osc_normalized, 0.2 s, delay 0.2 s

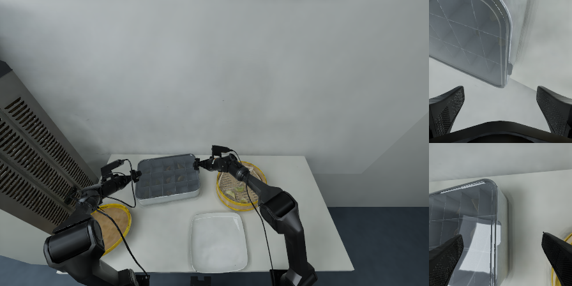R 475 25 135, 49 43 -76, 17 -90 -40, 99. L 409 373 136, 75 -20 -64, -13 89 -43, 98. Camera -82 17 897, 68 -4 -73, -3 -100 3

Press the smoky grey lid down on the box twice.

[-0.053, -0.052, 0.010, -0.007, 0.019, 0.005, -1.00, -0.058, -0.008, 0.046, -0.001, 0.004, -0.023, -1.00]
